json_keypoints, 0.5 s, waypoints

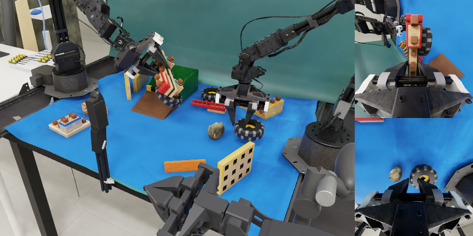R 3 -227 64, -2 1 -100, 16 -99 -1, 24. L -19 23 189, 38 -66 -64, -31 56 -77, 31. Camera -777 -448 546, 75 42 -51, 49 -87 0
{"right": {"points": [5.3, -227.7, 184.4, -0.5, -205.0, 64.6, 6.7, -248.9, 64.2]}, "left": {"points": [-65.2, 102.5, 266.3, -27.0, 37.3, 169.7, -11.1, 8.7, 208.8]}}

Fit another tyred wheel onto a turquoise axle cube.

{"right": {"points": [-11.8, -152.6, 317.8, -38.3, -93.2, 216.5, -40.2, -111.4, 208.3]}, "left": {"points": [-65.1, 102.7, 266.6, -22.2, 28.6, 181.9, -15.9, 17.4, 197.3]}}
